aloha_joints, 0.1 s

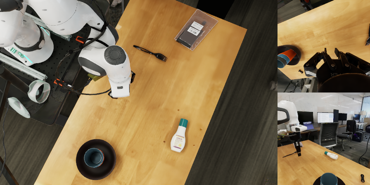R joints 16 11 -16 -152 -5 167 19, 441 -12 130, 7 -7 -100, 26 97 -5, 40. Camera 648 -285 1420, -11 22 -97, 90 44 0
[0.281, 0.195, -0.286, -2.647, -0.082, 2.910, 0.331, 0.45]

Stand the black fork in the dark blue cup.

[0.351, 0.161, -0.272, -2.709, -0.126, 2.971, 0.406, 0.45]
